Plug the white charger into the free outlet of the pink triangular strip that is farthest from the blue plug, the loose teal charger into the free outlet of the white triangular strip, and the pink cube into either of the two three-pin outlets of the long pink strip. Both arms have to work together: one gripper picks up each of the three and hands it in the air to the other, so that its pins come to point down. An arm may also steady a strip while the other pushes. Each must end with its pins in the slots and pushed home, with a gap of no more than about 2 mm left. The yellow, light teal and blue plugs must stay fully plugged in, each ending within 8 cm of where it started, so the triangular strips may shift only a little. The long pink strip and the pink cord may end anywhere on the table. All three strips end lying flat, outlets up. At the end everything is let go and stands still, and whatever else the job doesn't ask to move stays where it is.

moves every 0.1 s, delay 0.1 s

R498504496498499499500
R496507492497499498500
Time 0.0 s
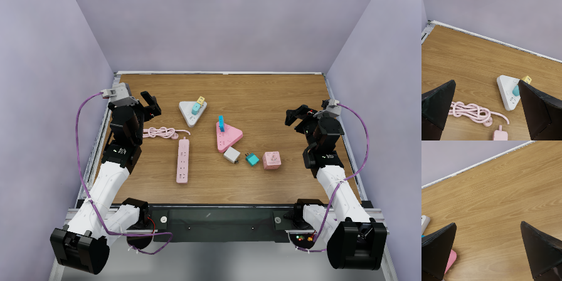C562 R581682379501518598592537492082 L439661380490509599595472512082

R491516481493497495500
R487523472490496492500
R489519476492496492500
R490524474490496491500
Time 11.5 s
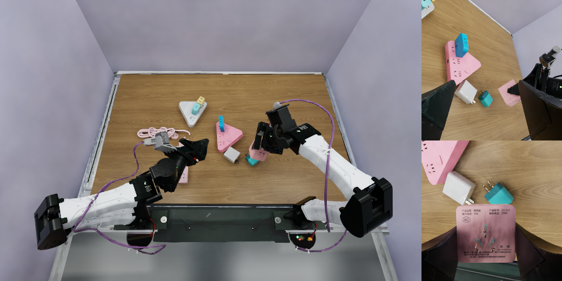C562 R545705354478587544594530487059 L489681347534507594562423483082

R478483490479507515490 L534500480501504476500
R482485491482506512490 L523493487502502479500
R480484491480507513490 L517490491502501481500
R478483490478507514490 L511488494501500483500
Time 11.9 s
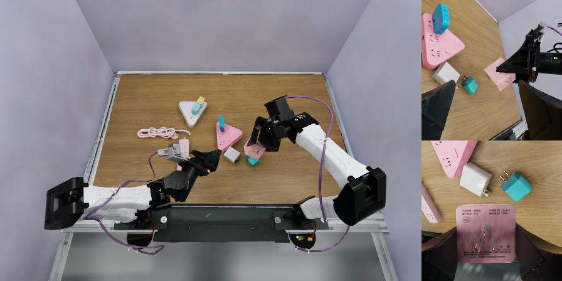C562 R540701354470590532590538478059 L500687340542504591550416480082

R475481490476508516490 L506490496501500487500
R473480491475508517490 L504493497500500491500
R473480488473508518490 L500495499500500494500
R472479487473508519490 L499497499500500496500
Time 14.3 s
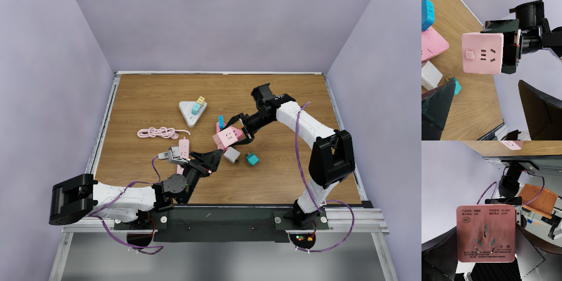C562 R511689355421558483547541422059 L502684339541498591539410480082

R495493490490499504490
R496493490490499504490
R496493489490499504490
R496493489490499504490
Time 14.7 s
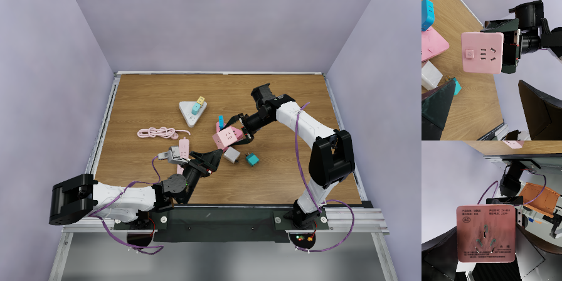C562 R510689355420558483547541421059 L502684339541498591539410480082

R496493489490499504490
R496494489490499504490
R496494489490499504490
R497495490491499503490
R498496491492499502490
R498496492493499502490
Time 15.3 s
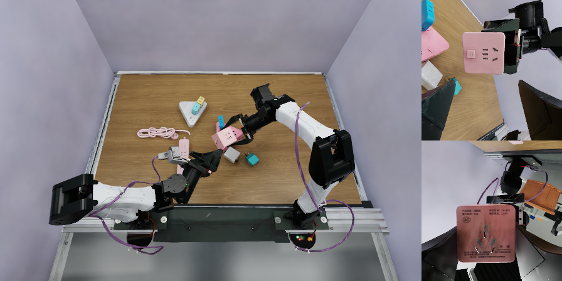C562 R510688355419556481546540421059 L502684339541498591539410480082

R498496492493499502490
R498496492492499502490
R498496492493499502490
R498496492493499502490
R498496492493499502490
R498496492493499502490
R498496492493499502490
R498496492493499502490
R498496492493499502490
R499496493493499502490
R500497494494500501490
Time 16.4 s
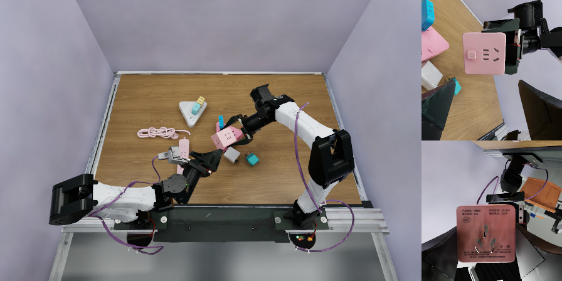C562 R509687354419555480546539420059 L502684339541498591539410480082

R500498496496500501490
R500498498
R501499498
R501499498
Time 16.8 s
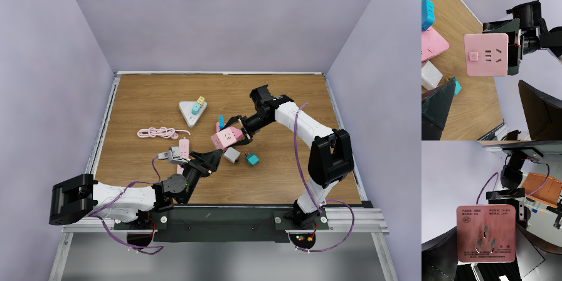C562 R509687353418553478546537419059 L502684339541498591539410480082

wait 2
L502500504
L504500507500500499500
L509500515501500498500
L514499522501500496500
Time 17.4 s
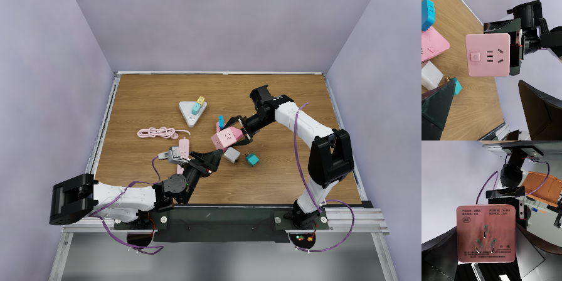C562 R509687353418553477546536419059 L502685340541498591540410480082

L514494519501501495500
L516485517502502492500
R498499497 L514481518502501491500
R497499495 L515481521502501491500
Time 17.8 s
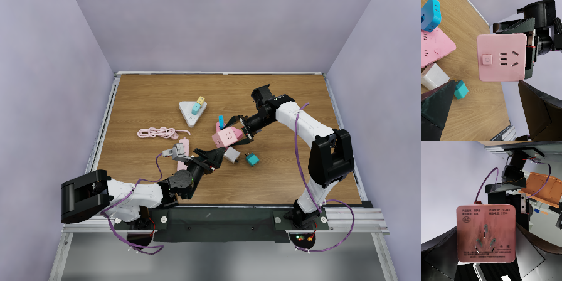C562 R510687354418553479544536418059 L504689344541500591542411481082

R496499493 L514481521502500492500
R494499489499496500490 L512480520502500493500
R493499485498495499490 L511480519503499493500
R492499484497495500490 L509480520502499494500
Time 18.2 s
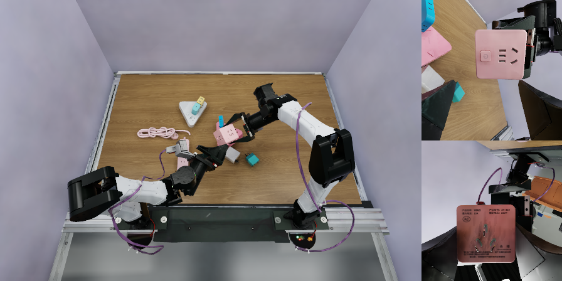C562 R511687356417553482542537417059 L508689347543499590539410480082

R496499489499496500490 L504484519502497495500
L505487513502499496500
R502499501 L507489511501500496500
R502499502 L506490508501500496500
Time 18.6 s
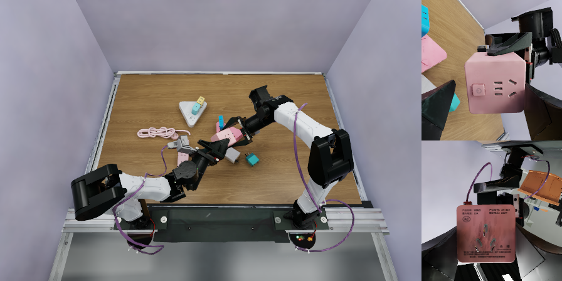C562 R509687352419553476546534418059 L508687351541498591538409481082

R502499502 L505489507501500496500
R502499502 L505489506501500496500
R502499502 L504489506502500496500
R502499503 L504489506502500497500
R502499503 L504489505502500497500
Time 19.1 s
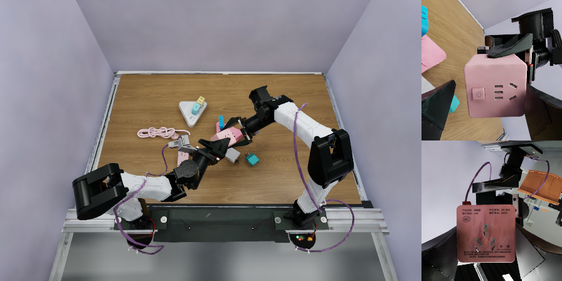C562 R509687352419553476546533418059 L509687352541498591537409481082

R501499502 L504489505502500497500
R500499502 L504489505502500497500
R500499502 L504489505502500497500
R501499502 L504489506502500497500
R501499503 L504489505502500497500
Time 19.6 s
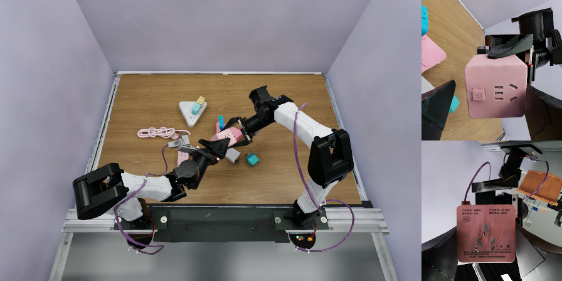C562 R509687352419553476546534418059 L509687352541498591537409481082

R501499502 L504490505501500497500
R501499502 L503490503501501497500
R500499502 L503490503501501497500
R501499502 L503491503501501497500
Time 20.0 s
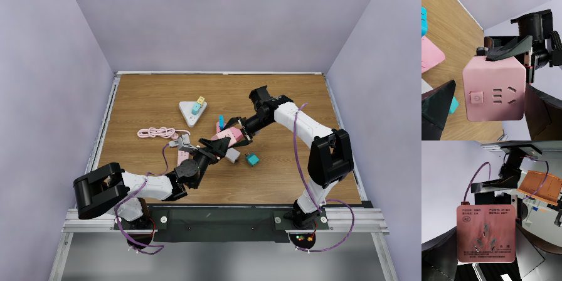C562 R509687352419553476547534418059 L509686352541497591537409481082

R501499502 L503491503501501497500
R501499503 L503491503501501497500
R501499502 L502491503501500497500
R500499502 L502491503501500497500
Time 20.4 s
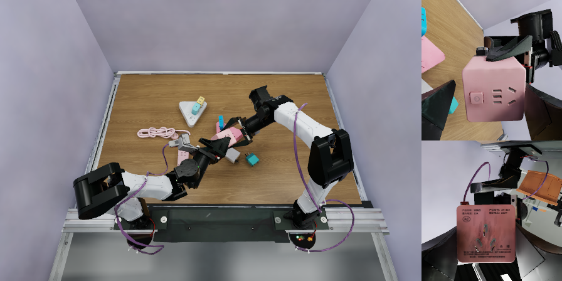C562 R509687352419553476547534418059 L509686352541497591537409481082

R500499502 L502491502501500497500
R501499502 L502491502501500497500
R501499503 L502491502501500497500
R501499503 L502491502501500497500
R500499502 L502491503501500497500
R500499502 L502492502501500497500
R501499502 L502494502
R501499503 L501496502
R501499503 L501496502
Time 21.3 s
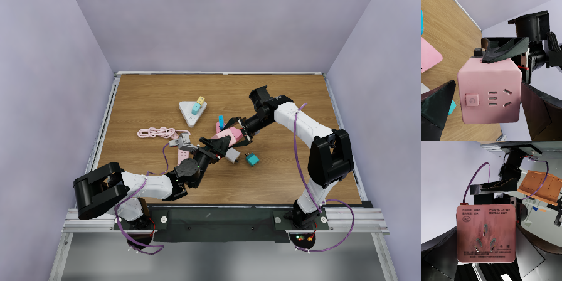C562 R509687352419553476547534418059 L509685353541496591536409480082

R500499502 L501496501501500498460
R500499502 L501496502501500498460
R501499502 L501496502501500498460
R501498502 L499499502500499500460
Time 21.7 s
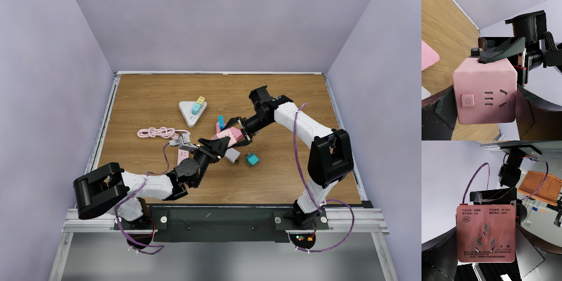C562 R509687352419553476547534418059 L510684352542495591535408480060

R501498503 L499499502500499500460
R500498502 L499499502500499500460
R500498502501500501519 L499499502
R500498502501500501519 L499499502
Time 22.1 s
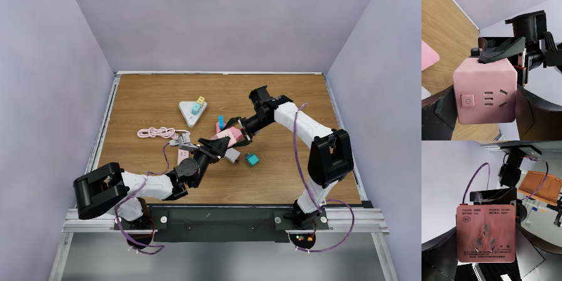C562 R509687352419553476547534418059 L510684352542495591535408480060

R501498502501501501518 L499499502
R501500503 L499498502
R501501503 L499498502
R501502503 L499498502
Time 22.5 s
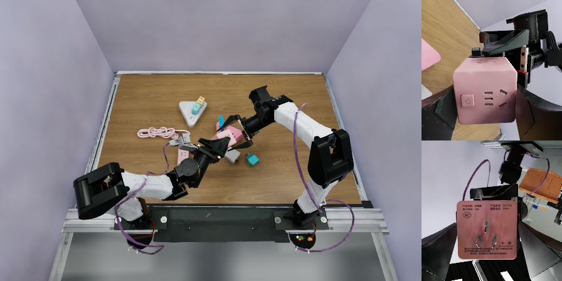C562 R509686351418552475546534418077 L510685352542496591535409480060

R501502503 L499497502
R506501506 L499497502
R510500509503501498500 L499497502
R520499513503500498500 L499497502
R529498518503500498500 L499497502
R533499520506497497500 L497498502499500501490
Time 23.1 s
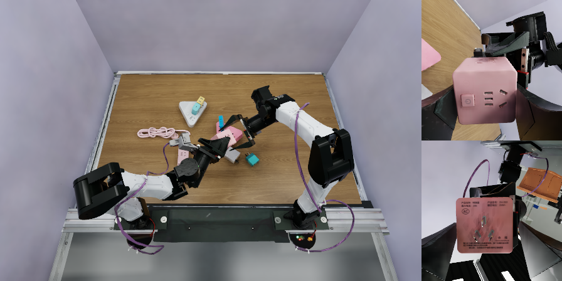C562 R512686353418552476546534418077 L510685353541496591535409480060

R534503516508494496500 L495500502498500503490
R528509507512488494500 L490503501496501507490
R523514500516485491500 L486502499494503510490
R519519497519482488500 L482504498491505515490
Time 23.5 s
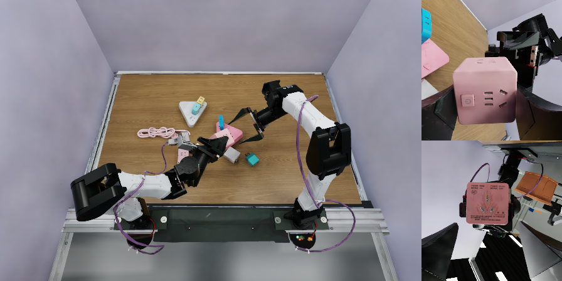C562 R520686358419553477548540422077 L507686354540501592541410483060

R519522496521482487500 L479509498488506520490
R518524498522481486500 L479518497486507524490
R518526498523481485500 L478527495484508527490
R518526499523480485500 L477534493483509530490
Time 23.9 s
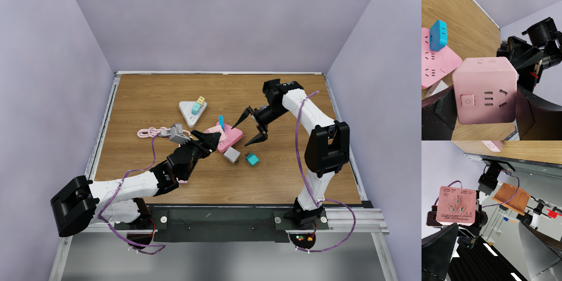C562 R524689357426563475562548438077 L500684356540513591552415489060

R518526500524480485500 L475534492482509531490
R518525501524480485500 L474530492483509530490
R518524502525480485500 L474526491484509529490
R518523503526480486500 L473525491484509528490
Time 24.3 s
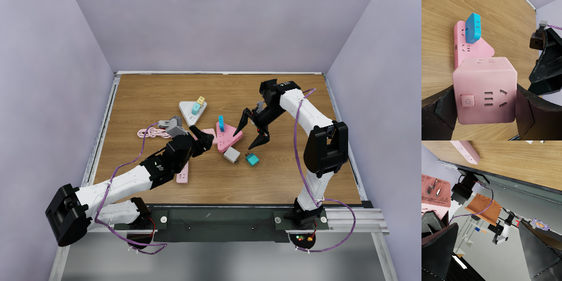C562 R527695355437573475576550458077 L493691357537536585572431498060

R519522504526480486500 L472524490484509528490
R520521504527481486500 L471523491484509528490
R521520504528481486500 L471525492483509529490
R521519505529481487500 L470526491483508529490
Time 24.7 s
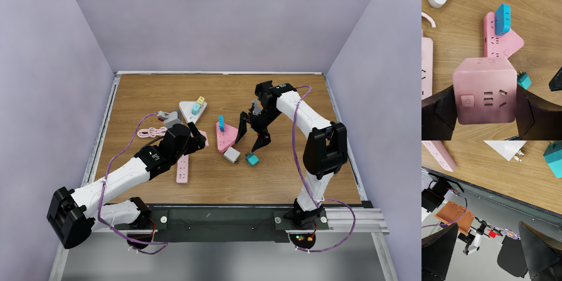C562 R529701353448583477586548481077 L485694357530555578586449502060

R520518507529481487500 L470525491483508528490
R520518510529481487500 L469523491484508528490
R519518511529481487500 L468521492484508528490
R519518512529481487500 L470519492486508526490
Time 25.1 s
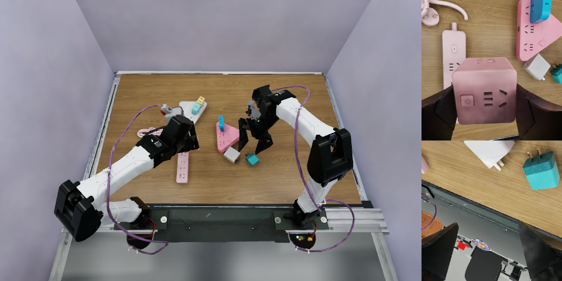C562 R533706350459590486590543506077 L476700358517572567596473504060

R519517513529481487500 L472517492486507524490
R519516515530482487492 L476514492489506519490
R518515517530482487492 L480510494492504516490
R517513518529483488490 L485506495495503511490
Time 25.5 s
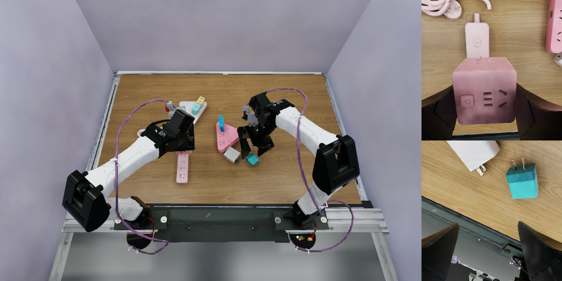C562 R536712348468595496590532530073 L470704357506581558600492500060

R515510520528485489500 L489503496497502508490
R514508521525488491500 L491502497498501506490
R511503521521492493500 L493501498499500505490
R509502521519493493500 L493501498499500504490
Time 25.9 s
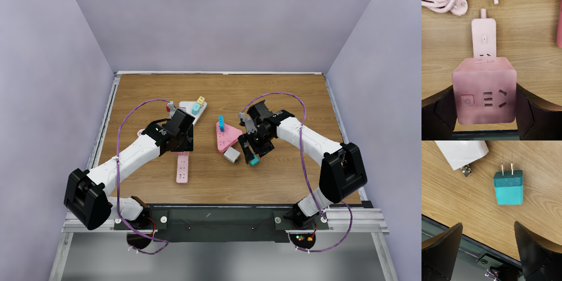C562 R540717347474596507586520547066 L469705356504583555600496498060

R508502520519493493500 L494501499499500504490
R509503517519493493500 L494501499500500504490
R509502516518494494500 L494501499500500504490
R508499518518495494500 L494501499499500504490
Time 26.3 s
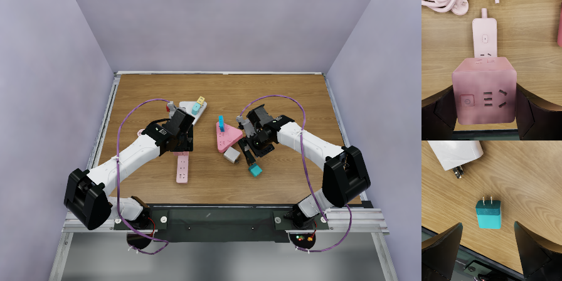C562 R541719347477596513582512556066 L469704356503583555600497499060

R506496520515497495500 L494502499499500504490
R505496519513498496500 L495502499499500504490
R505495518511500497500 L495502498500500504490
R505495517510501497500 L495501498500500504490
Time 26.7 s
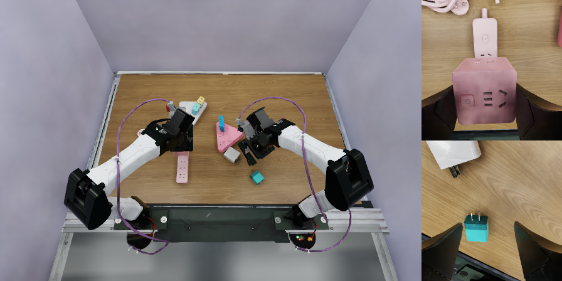C562 R542720348477596517580508560066 L469705356503583555600497499060

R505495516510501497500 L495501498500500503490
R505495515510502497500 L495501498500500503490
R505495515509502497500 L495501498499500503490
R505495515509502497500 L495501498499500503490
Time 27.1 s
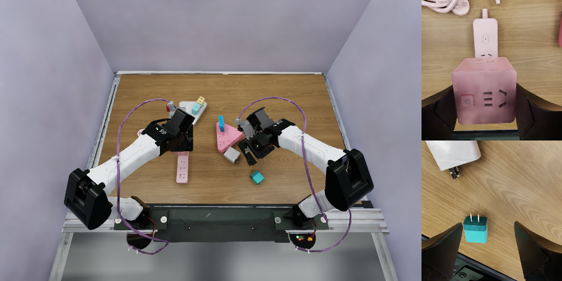C562 R542720348477596518579508560066 L468705356503583555600497499060

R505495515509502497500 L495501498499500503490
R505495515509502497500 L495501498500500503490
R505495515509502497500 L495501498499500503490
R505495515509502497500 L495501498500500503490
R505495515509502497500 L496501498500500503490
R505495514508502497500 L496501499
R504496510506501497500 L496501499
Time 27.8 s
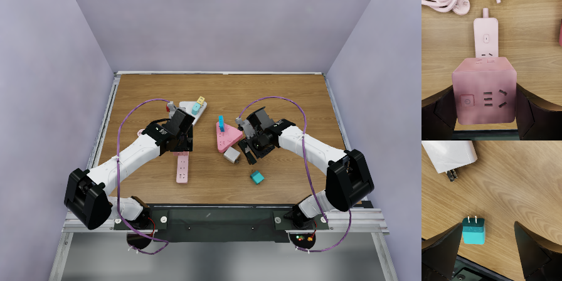C562 R542719350478595521580505560066 L468705356503583555600498499060

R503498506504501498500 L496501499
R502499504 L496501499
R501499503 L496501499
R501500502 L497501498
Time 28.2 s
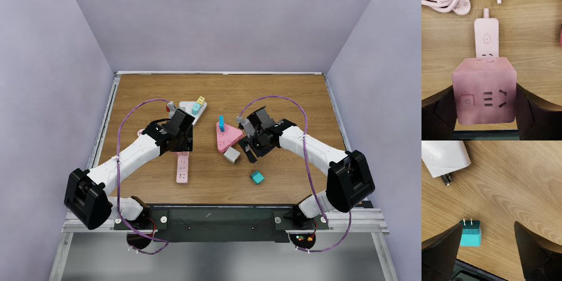C562 R543719351480595524580502560066 L468705356502583555600498499060

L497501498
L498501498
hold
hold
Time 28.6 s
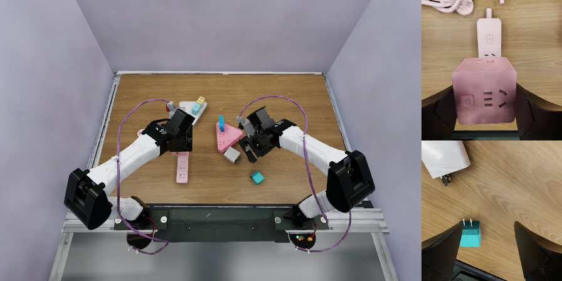C562 R543719351480595525580502559066 L467705356501583555600500499060

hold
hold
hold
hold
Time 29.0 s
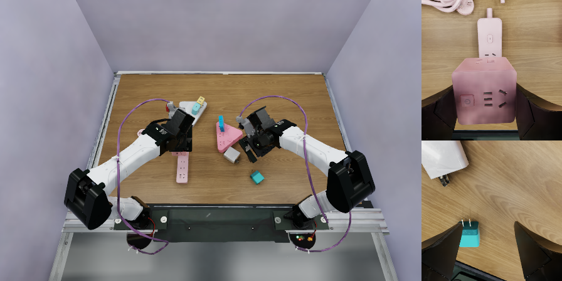C562 R543719352480595526581501559066 L467705356501583555600500499060

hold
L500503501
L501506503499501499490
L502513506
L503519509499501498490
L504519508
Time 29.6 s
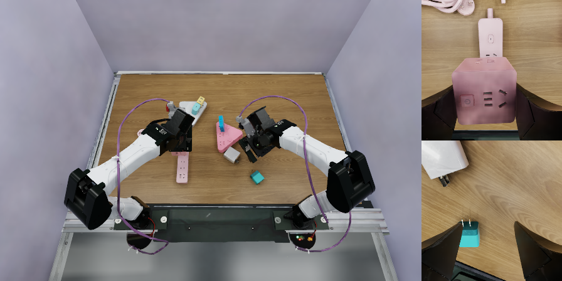C562 R543719352480595526581500559066 L467705357500583555600501499060

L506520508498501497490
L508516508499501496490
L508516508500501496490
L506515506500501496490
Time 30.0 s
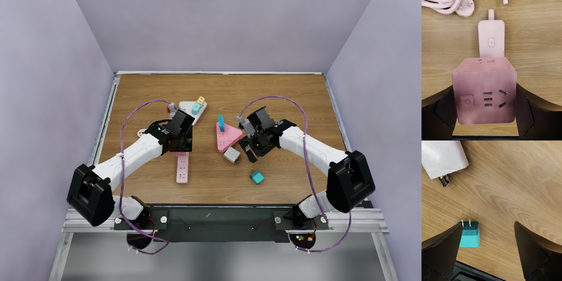C562 R543719352480595526581500559066 L467710358500584554600501499060

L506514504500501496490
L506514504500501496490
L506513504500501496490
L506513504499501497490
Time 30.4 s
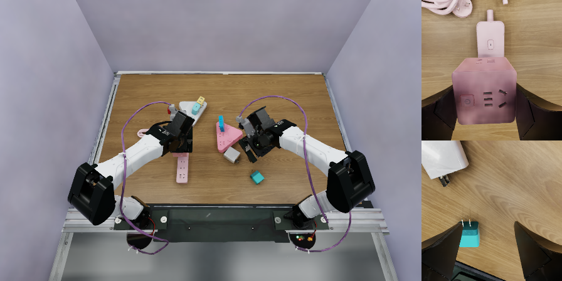C562 R543719352480595526581500559066 L467712358501584554600500498060

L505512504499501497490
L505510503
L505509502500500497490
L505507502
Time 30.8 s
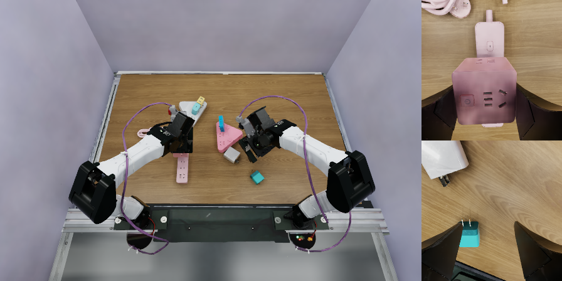C562 R543719352480595526581500559066 L467714359501584554600500498060

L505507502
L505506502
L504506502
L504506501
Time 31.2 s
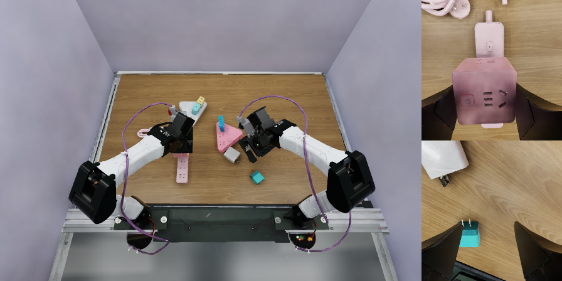C562 R543719352480595526581500559066 L467714359501584554600500498060

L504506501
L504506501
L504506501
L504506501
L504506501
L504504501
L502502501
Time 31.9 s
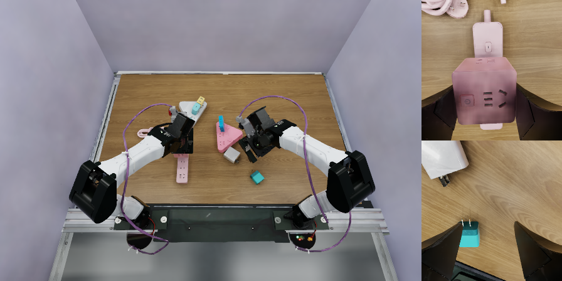C562 R543719352480595526581500559066 L468716359502584554600499498060

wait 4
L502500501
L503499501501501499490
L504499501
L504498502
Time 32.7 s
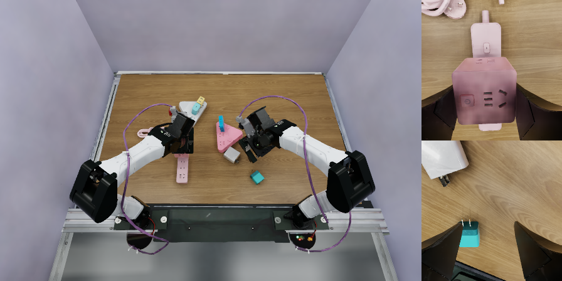C562 R543719352480595526580500559066 L468716359503584554600498498060

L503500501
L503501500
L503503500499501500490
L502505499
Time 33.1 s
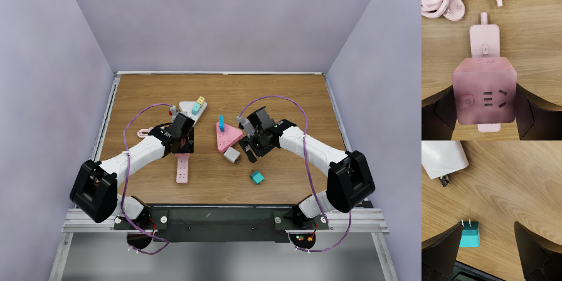C562 R543719352480595526580500559066 L468716360504584555600497498060

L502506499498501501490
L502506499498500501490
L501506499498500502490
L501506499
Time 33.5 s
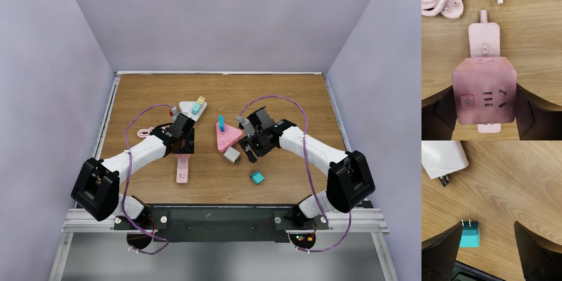C562 R543719352480595526580500559066 L468718360503585553600498497060

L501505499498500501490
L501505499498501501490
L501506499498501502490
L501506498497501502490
